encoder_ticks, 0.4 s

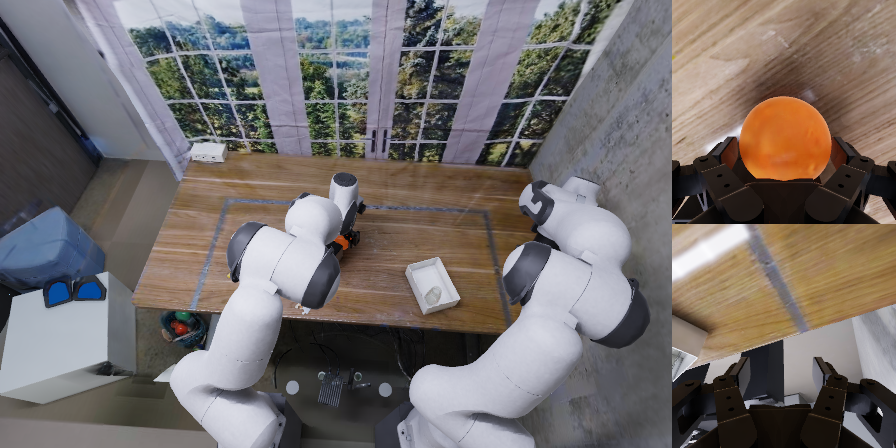R joints -35 25 2 -103 -5 95 -50, 410 -540 155, -49 23 -84, -43 -90 1, 56. L joints -34 34 14 -109 -11 141 -28, 582 36 42, -2 3 -100, -51 -86 -1, 83. Camera -91 20 1156, 55 3 -83, 6 -100 1
1654,2336,2070,881,1990,3132,1477,56,1659,2437,2208,803,1923,3649,1731,83

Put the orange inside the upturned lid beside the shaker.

1654,2336,2070,881,1990,3132,1477,56,1667,2448,2199,807,1909,3672,1736,79
